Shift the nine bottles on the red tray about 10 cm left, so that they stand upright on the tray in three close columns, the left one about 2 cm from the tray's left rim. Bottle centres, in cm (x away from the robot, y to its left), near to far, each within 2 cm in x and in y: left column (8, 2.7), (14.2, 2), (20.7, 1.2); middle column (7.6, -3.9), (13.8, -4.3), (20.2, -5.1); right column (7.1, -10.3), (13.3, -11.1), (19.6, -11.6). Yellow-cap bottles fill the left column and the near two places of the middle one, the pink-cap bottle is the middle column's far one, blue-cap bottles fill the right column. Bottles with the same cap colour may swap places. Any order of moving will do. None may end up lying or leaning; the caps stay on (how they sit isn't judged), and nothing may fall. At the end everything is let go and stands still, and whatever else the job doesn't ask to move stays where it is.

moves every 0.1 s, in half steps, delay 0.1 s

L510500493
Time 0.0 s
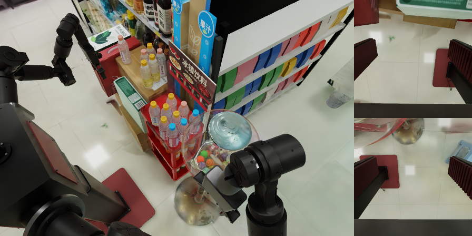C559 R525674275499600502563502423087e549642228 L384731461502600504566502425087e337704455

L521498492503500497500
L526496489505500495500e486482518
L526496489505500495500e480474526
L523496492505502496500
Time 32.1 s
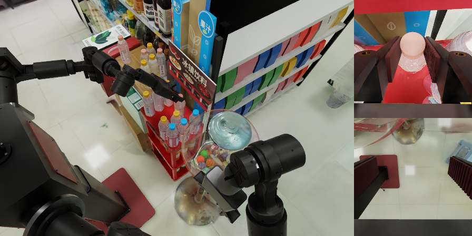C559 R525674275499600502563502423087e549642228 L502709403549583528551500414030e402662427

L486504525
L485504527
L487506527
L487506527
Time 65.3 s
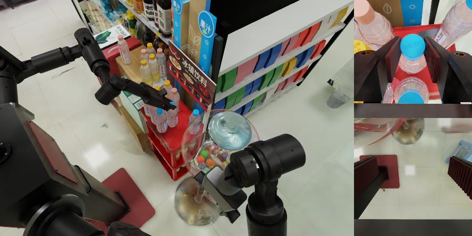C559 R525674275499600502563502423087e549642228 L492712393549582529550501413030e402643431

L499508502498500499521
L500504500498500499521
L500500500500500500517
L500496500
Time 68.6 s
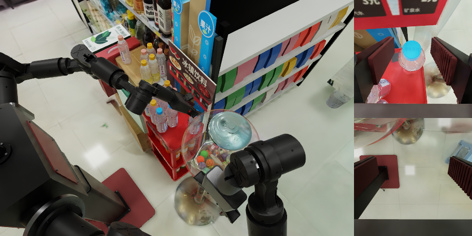C559 R525674275499600502563502423087e549642228 L521704380550582528550499413049e409638399

L503530503
L503528503
L503526503
L503524503
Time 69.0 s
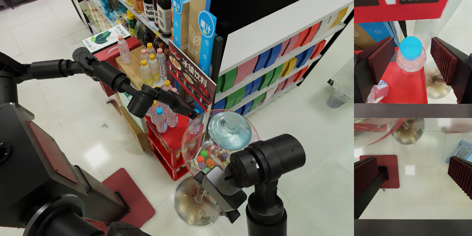C559 R525674275499600502563502423087e549642228 L522710381550582528550499413049e410641398

L501514502e501496496
L500504500500500500473e501490496
L499502502501500502473
L501500502500498500481
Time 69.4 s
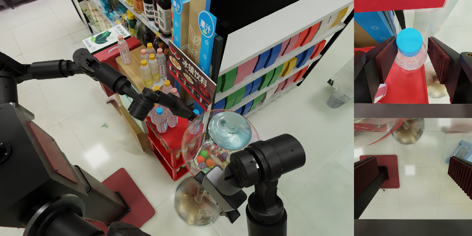C559 R525674275499600502563502423087e549642228 L522713380549582528550500413035e410641398

L500502500500498500493
L500500500500500500493
L500500500500500500493
L500492500
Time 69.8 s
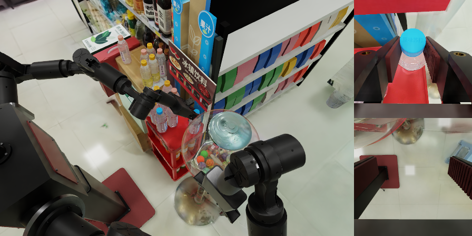C559 R525674275499600502563502423087e549642228 L522713381549582529551500414030e410641398

L500484500
L493480510
L485480521
L483480528
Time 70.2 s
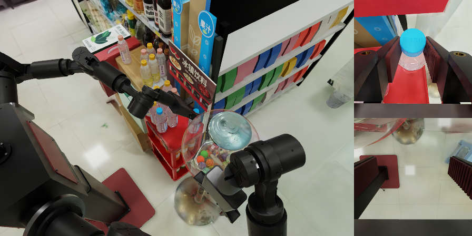C559 R525674275499600502563502423087e549642228 L521711382549583528550500414030e409640399

L485480527
L490488517
L498494507
hold
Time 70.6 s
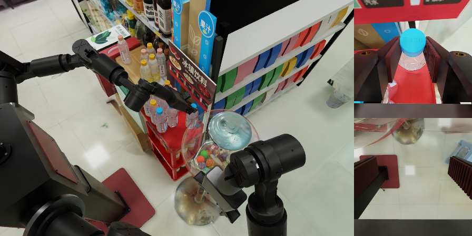C559 R525674275499600502563502423087e549642228 L518708386549582529551500414030e409638406

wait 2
L494500508
L486500518
L482502526
L487502520
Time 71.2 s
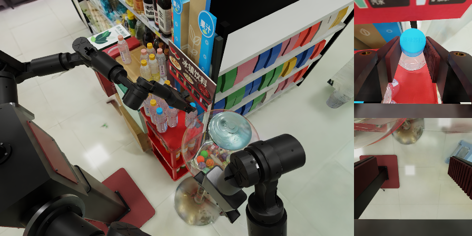C559 R525674275499600502563502423087e549642228 L516708388549582528550500414030e408637410

L489502520
L485502521
L482502526
L489502520
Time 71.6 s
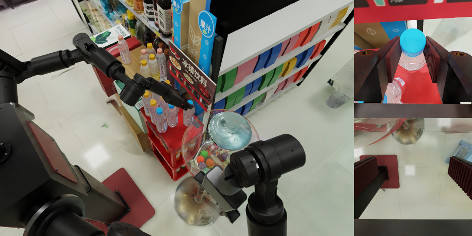C559 R525674275499600502563502423087e549642228 L513708392549582528550500414030e407637416

L489504520
L486504518
L487504520
L488504518
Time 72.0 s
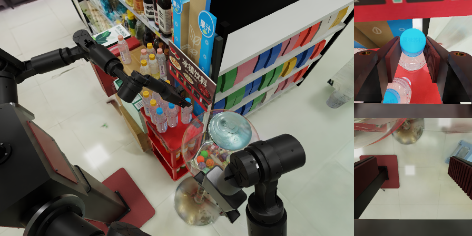C559 R525674275499600502563502423087e549642228 L511709395549582528550500414030e405638421

L491504513
L491504513
L491504513
L491504513
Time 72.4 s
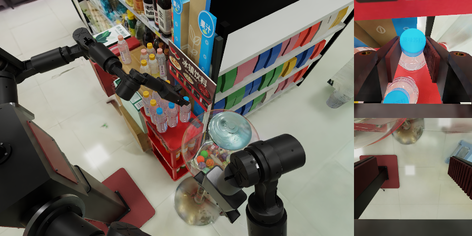C559 R525674275499600502563502423087e549642228 L509710398549582528550500414030e404638424

L491504511
L493502510
L492502508
L494502508
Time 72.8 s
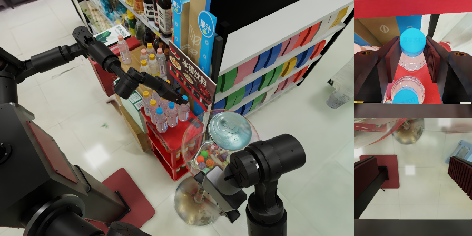C559 R525674275499600502563502423087e549642228 L507710400549582529550500414030e403638427

L494504508
L495502505
L497502503
L497504503
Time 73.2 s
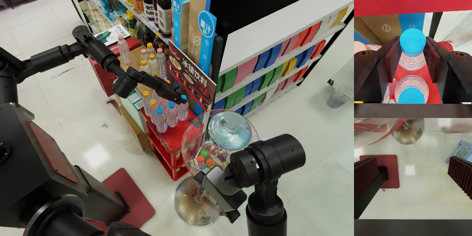C559 R525674275499600502563502423087e549642228 L506711401549582529550500414030e402639429

L497504505e499512504
L497504505
L497506503
L497504503
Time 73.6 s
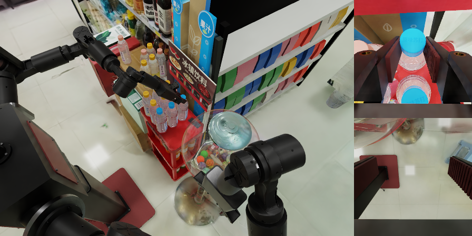C559 R525674275499600502563502423087e549642228 L506711402549582529551500414030e402640429

L499504502
L499504502
hold
L498504501
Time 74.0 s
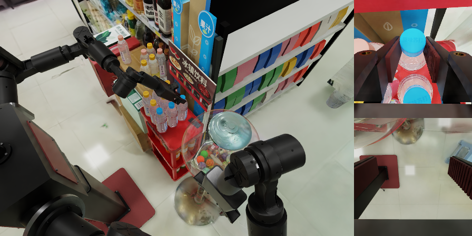C559 R525674275499600502563502423087e549642228 L505712402549582529550500414030e402641430

L500504500
L499506502
L499506502
L500506500
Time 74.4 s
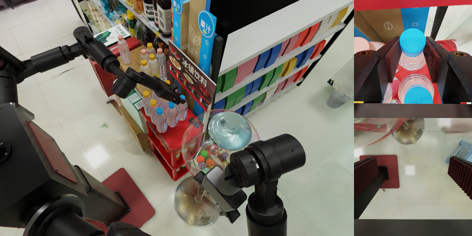C559 R525674275499600502563502423087e549642228 L505713402549582529551500414030e402641430

hold
hold
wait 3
L500500500500500500521
L500500500500500500521
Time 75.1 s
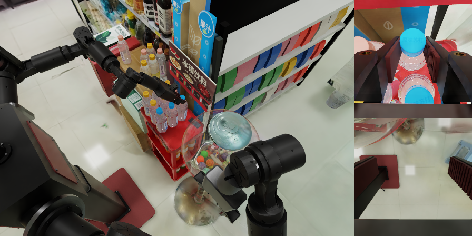C559 R525674275499600502563502423087e549642228 L505713402549582529551500414031e402641430

L500498500500500500517
L500496500
L500486500
L500476500
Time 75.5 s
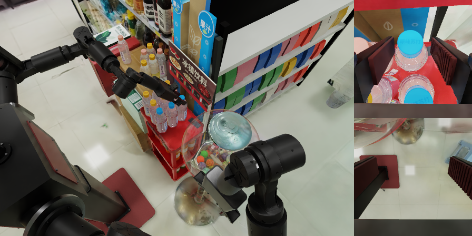C559 R525674275499600502563502423087e549642228 L505713402549582529551500414049e402641430

L496466499
L491462496
L468458488
L444454478
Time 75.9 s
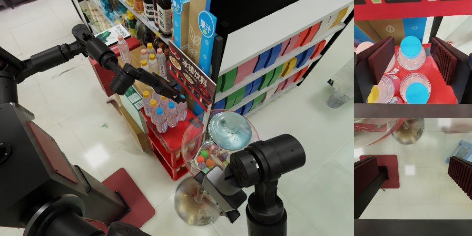C559 R525674275499600502563502423087e549642228 L503706402549582529551500414049e401637431

L427446470
L418440467
L422442468e493486510
L430446472e495490505
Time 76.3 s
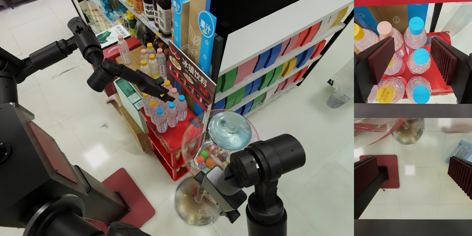C559 R525674275499600502563502423087e549642228 L488695396549582529551500414049e399632434

L448462477
L464474483
L481488491
L493496498
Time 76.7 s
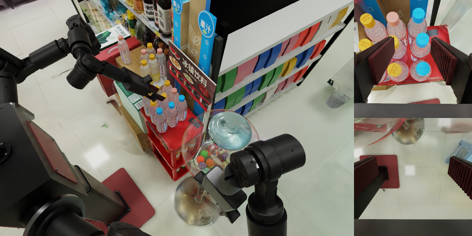C559 R525674275499600502563502423087e549642228 L479689392549582529551500414049e399631434

hold
hold
hold
hold
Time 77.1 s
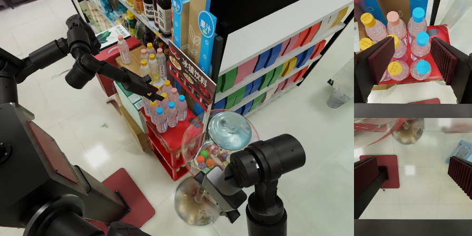C559 R525674275499600502563502423087e549642228 L478688391549582529551500414049e398630434

hold
hold
hold
hold
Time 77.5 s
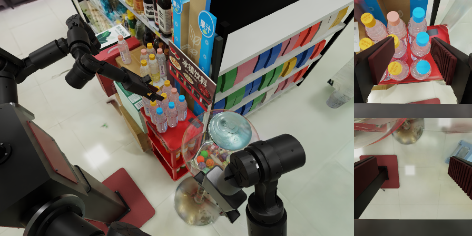C559 R525674275499600502563502423087e549642228 L478688392549582529551500414049e398630434

hold
hold
hold
hold
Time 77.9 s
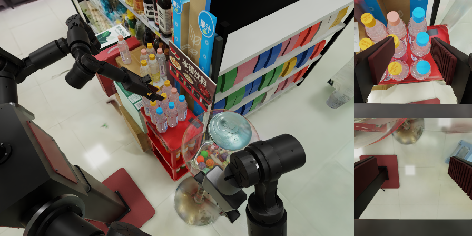C559 R525674275499600502563502423087e549642228 L478688392549582529551500414049e398630434

done
